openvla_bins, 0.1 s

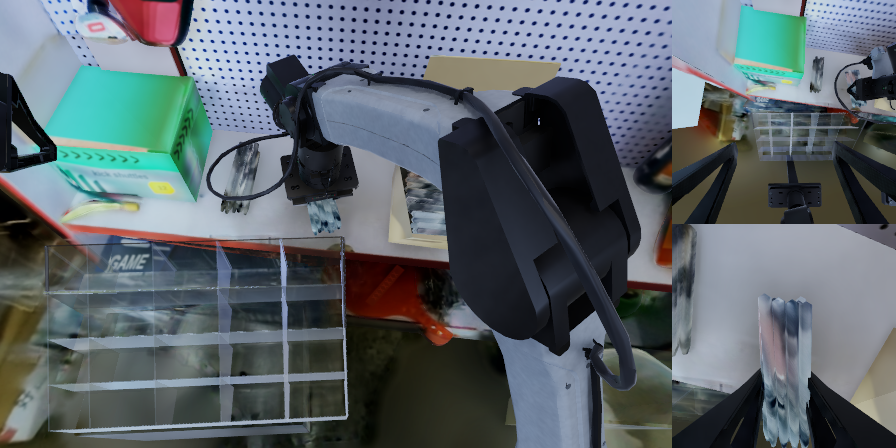R -28 -47 617, -6 32 95, 98 -18 12, 42. L -291 -60 309, -3 7 100, 100 -5 4, 98. Camera 550, 2 -52 -86

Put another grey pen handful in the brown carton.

142 125 120 132 118 106 90 128 128 128 128 128 128 255
